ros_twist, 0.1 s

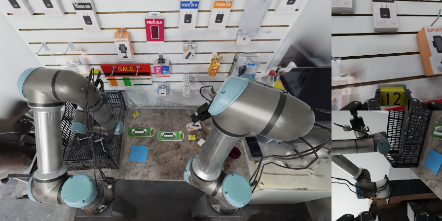R 341 -171 375, -40 86 -31, 13 -28 -95, 52. L 571 349 472, 92 -19 34, -16 -98 -12, 38. Camera -128 -32 1162, 55 0 -83, 0 -100 0

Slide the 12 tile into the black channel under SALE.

right_twist: {linear: {x: 0.000, y: 0.000, z: 0.000}, angular: {x: 0.00, y: 0.00, z: 0.00}}
right_gripper: {position: 0.052}
left_twist: {linear: {x: 0.001, y: -0.006, z: 0.003}, angular: {x: 0.00, y: 0.00, z: 0.00}}
left_gripper: {position: 0.000}
